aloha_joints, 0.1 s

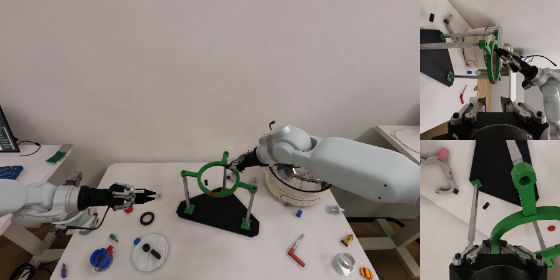R joints 28 44 -72 90 -95 36 5, 618 -65 262, 43 52 -74, -76 65 1, 13. L joints 120 39 -36 -93 -148 30 61, 450 181 311, 21 -94 -26, 5 -25 97, 26. Camera 100 -9 833, 76 2 -65, 2 -100 -1
[2.103, 0.682, -0.621, -1.631, -2.578, 0.532, 1.069, 0.29, 0.489, 0.769, -1.252, 1.571, -1.664, 0.624, 0.095, 0.15]

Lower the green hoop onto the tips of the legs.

[2.103, 0.682, -0.621, -1.631, -2.578, 0.532, 1.069, 0.29, 0.503, 0.776, -1.293, 1.567, -1.647, 0.593, 0.090, 0.00]
